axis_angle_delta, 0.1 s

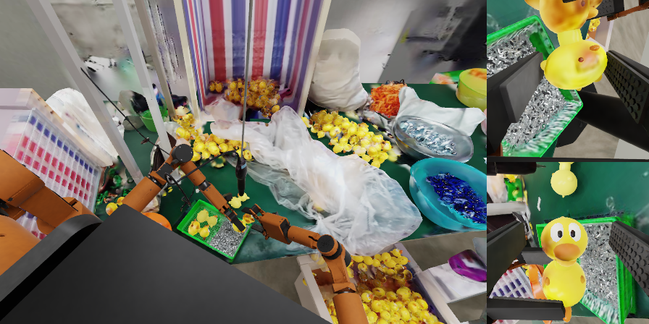R 423 204 95, 20 78 -59, -14 -57 -81, 72. L 377 219 99, -6 -71 -70, -39 -63 67, 54. Base. Head 29 48. Camera 49 29 865, 59 31 -75, 48 -88 1

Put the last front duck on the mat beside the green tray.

right position: -0.2 0.6 0.0; rotation: 0.27 -0.29 0.92 0.4; gripper: 3.1
left position: 0.0 0.0 0.0; rotation: 0.80 0.53 0.28 0.1; gripper: 1.4
base: 0.0 0.0 0.0
